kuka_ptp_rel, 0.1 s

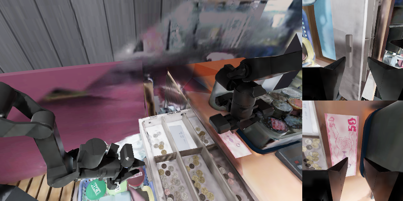R joints 19 103 67 -55 14 0, 302 -341 45, 5 -24 -97, 33 -91 24, 31. L joints -63 137 37 73 6 -88, 184 -4 -64, 31 -83 -46, 17 -43 89, 45. Camera -57 -70 454, 76 7 -64, 9 -100 0

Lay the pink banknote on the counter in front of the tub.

R: PTP_REL {A1 0.10, A2 -0.28, A3 0.95, A4 -1.13, A5 0.00, A6 0.08}
R: GRIP(33.7)
L: GRIP(45.5)
